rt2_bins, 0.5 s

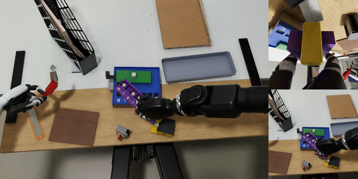R 434 24 95, 50 51 -70, -72 70 0, 50, tips 10 35 210, 15 98 204, -3 54 137, -25 64 135, -47 75 135. L 458 342 122, 21 -97 -15, 85 25 -47, 8, tips 9 63 194, 17 125 183, 25 88 133, 47 95 126, 69 106 120. Camera 119 51 891, 42 0 -91, -1 -100 0

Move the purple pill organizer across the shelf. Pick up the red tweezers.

0 126 70 128 128 127 122 254 128 128 128 128 128 128 128 128 128 128 128 128 128 128 128 128 125 129 121 132 130 255 128 128 128 128 128 128 128 128 128 128 128 128 128 128 128
